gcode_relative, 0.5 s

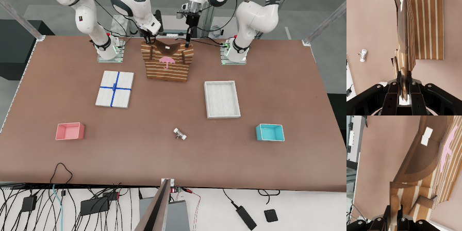R 121 -142 289, -29 -5 -96, 94 19 -30, 14. L 135 107 265, 53 -16 -83, -81 16 -56, 13. Camera 872 33 1034, -31 -1 -95, -2 100 0

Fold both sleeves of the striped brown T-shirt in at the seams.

T1 G91 G1 X32.5 Y-0.5 Z71.6 A-0.7 B-0.9 C0.1 S0.4
T2 G91 G1 X34.4 Y-1.2 Z73.3 A1.1 B1.6 C0.2 S0.0
